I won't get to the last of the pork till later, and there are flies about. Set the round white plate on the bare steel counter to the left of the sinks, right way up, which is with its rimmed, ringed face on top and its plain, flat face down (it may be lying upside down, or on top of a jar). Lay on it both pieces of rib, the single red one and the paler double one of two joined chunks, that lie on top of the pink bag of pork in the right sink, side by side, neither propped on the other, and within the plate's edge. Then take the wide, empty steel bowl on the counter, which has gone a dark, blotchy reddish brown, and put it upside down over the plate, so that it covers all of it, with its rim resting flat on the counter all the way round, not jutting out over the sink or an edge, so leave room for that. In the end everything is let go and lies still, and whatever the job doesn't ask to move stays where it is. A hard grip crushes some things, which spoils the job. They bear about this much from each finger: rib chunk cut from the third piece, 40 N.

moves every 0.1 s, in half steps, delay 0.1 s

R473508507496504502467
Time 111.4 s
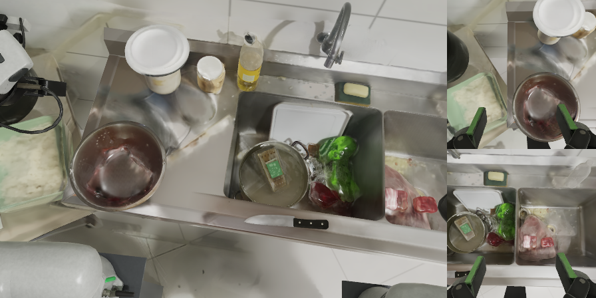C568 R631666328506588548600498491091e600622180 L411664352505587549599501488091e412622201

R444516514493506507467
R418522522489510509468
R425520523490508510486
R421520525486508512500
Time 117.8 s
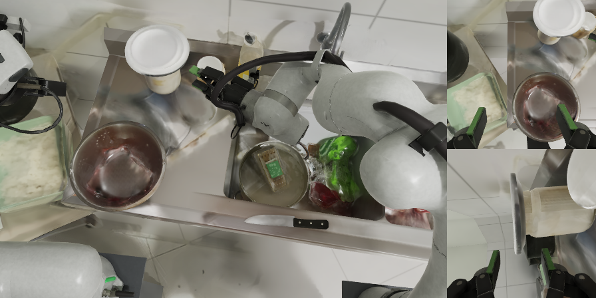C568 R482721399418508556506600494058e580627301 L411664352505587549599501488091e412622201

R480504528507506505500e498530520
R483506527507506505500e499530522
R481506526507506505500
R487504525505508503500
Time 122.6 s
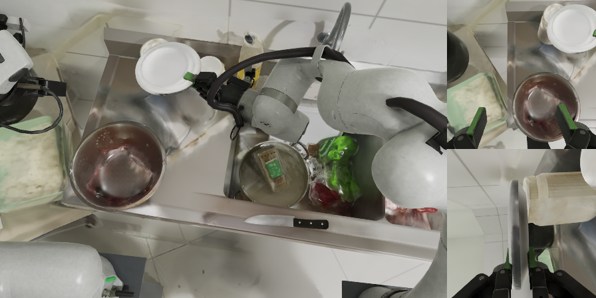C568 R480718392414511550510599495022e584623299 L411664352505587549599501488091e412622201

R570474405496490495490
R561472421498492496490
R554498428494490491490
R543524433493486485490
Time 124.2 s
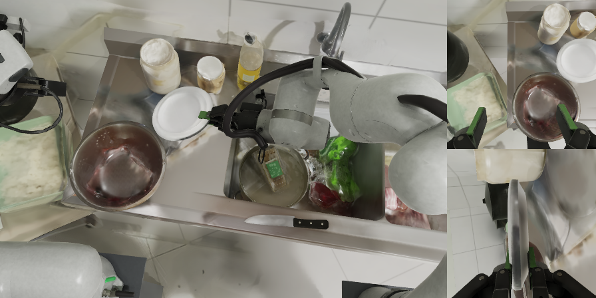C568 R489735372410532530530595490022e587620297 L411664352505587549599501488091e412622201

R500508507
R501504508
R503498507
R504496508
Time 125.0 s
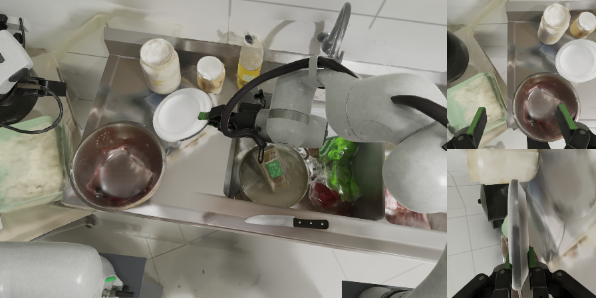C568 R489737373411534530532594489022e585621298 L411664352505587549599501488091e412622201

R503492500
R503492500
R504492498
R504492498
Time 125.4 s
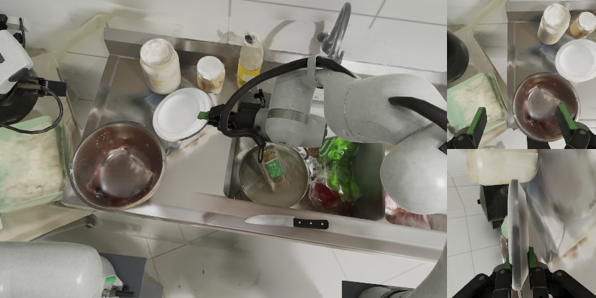C568 R488737373411535530533594489022e585621298 L411664352505587549599501488091e412622201

R504494498
R502494497
R503498495
R503500495
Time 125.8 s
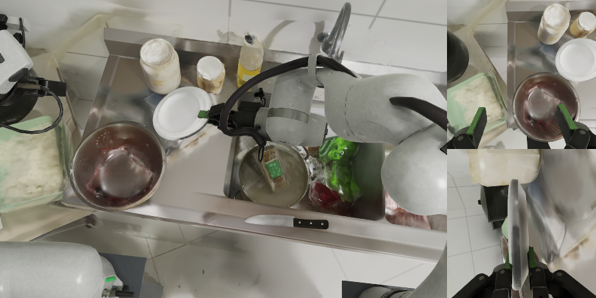C568 R488736374411534530533594489022e585621297 L411664352505587549599501488091e412622201

R502502494
R503500495
R502500497
hold
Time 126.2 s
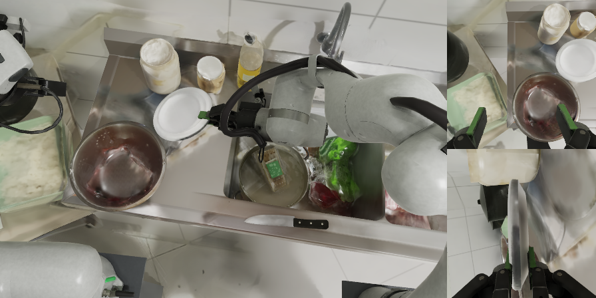C568 R489736373411535530533594489022e585620297 L411664352505587549599501488091e412622201

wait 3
R489524492
R476550483
R464576474
R455596473
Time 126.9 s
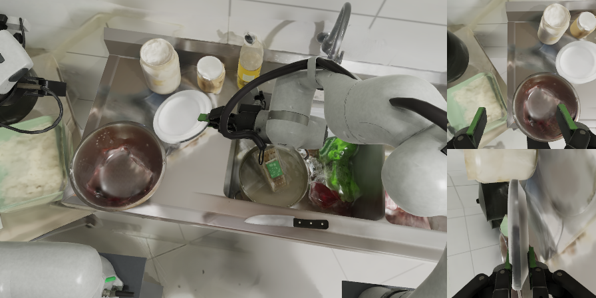C568 R488738371411535529533594488022e584621297 L411664352505587549599501488091e412622201

R463582486
R473558503
R483534520
R487518525505502503490
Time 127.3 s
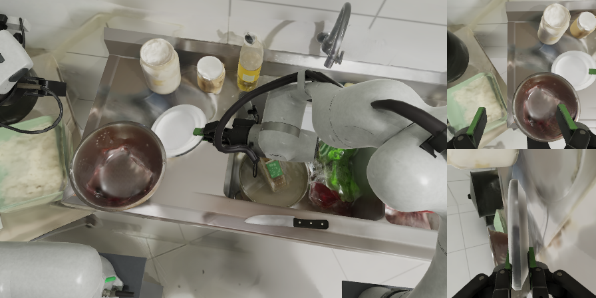C568 R485748365411536528534593487022e581625300 L411664352505587549599501488091e412622201

R488526523504502498524
R489542519502502494524
R496554512501502488524
R504562508498500486515
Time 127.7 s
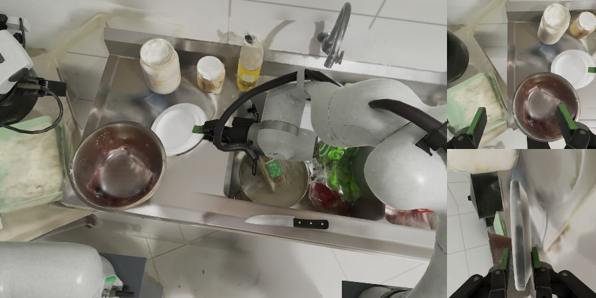C568 R485749367412537528535593487044e581627301 L411664352505587549599501488091e412622201

R522554501499500487500
R535542496500500490500
R550516489502500494500
R560492481
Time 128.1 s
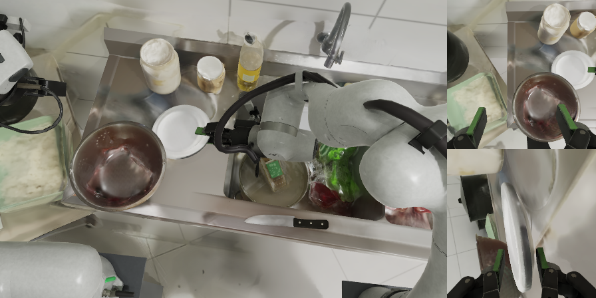C568 R488754367414542529539591485046e581627301 L411664352505587549599501488091e412622201

R579456472496500495538
R595422467492502494538
R606428462486506492538
R612446457478510489523
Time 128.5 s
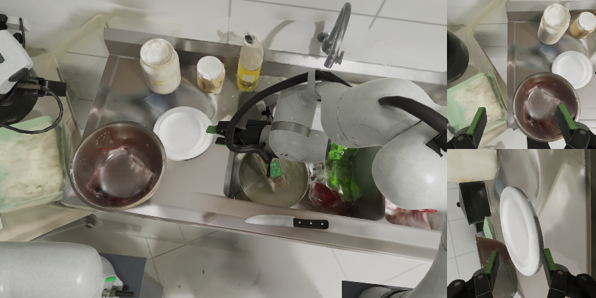C568 R497751366415544531540590483067e584623299 L411664352505587549599501488091e412622201

R610472453475510487509
R585490457477506488500
R582500460477508488500
R586504466477510488500
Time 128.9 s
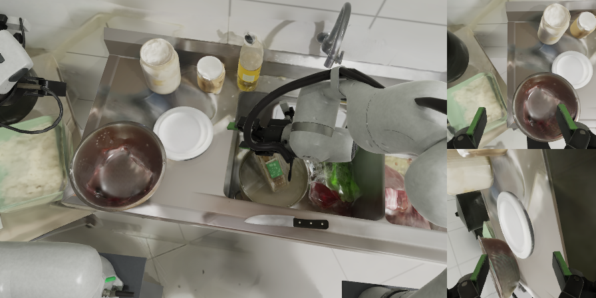C568 R512745363420551532543585470084e590613291 L411664352505587549599501488091e412622201

R596504465475512487500
R581500469478508489500
R585496470479510488500
R588494469479512488500
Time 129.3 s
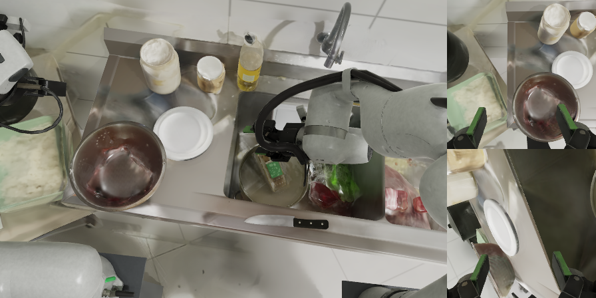C568 R524747360425559531545579458084e593610287 L411664352505587549599501488091e412622201

R596496468478514487500
R580494471481510489500
R583494470481512489500
R588496469481512489500
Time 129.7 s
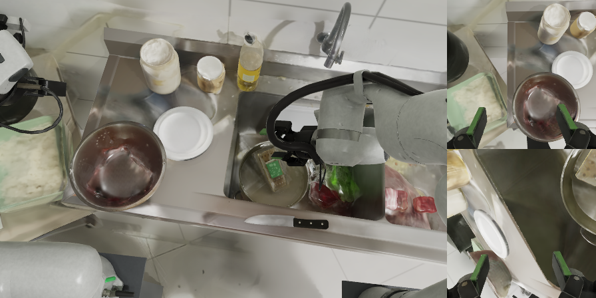C568 R537747357432566530545571445084e596606282 L411664352505587549599501488091e412622201

R598498466478514487500
R581496472483512490500
R581494472484514488500
R585496470482514487500
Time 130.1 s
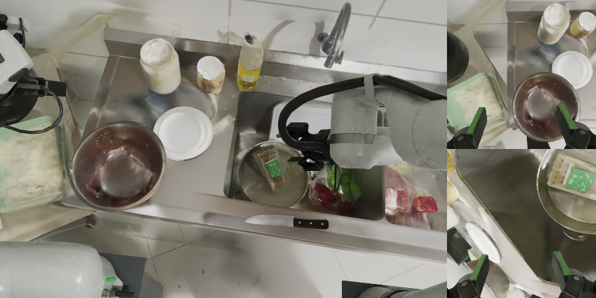C568 R548748354437572529543564436084e598604278 L411664352505587549599501488091e412622201

R595496467480516486500
R580494474484512488500
R583494473484514488500
R587496471484514488500
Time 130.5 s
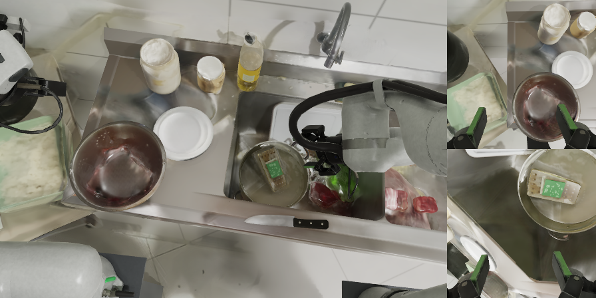C568 R560748351443578528541555427084e600602275 L411664352505587549599501488091e412622201

R595498470480516486500
R580496474485514490500
R580496474487514488500
R586496473485516487500
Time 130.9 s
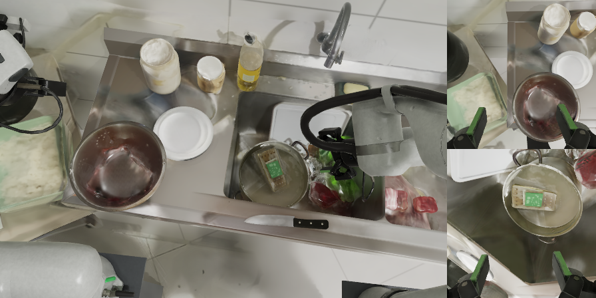C568 R573749348450583525536547419084e602600272 L411664352505587549599501488091e412622201

R595498470482518484500
R579496475487514488500
R580496474487516488500
R586500473488516486500
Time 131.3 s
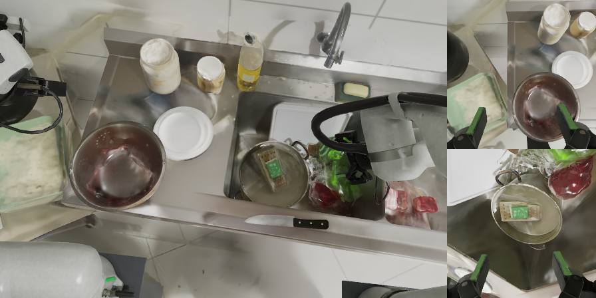C568 R586750345458588522530537412084e604599269 L411664352505587549599501488091e412622201

R595502470484520484500
R579500475488516486500
R579500475488516486500
R582502475488516486500
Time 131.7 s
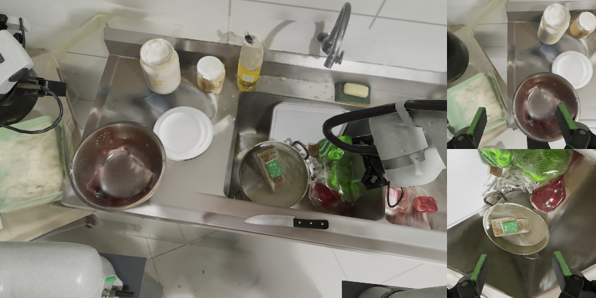C568 R597752341465592520524529407084e606599268 L411664352505587549599501488091e412622201

R593504473486520485500
R578502477489516487500
R579504475488516486500
R582508475487518484500
